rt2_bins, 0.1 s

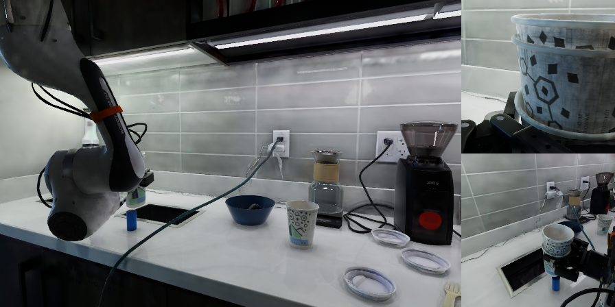R 386 413 181, 49 86 12, 87 -50 4, 84. Camera 250 -406 317, 52 85 -9, 85 -52 0

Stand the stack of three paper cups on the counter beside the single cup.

0 135 114 135 126 131 120 0
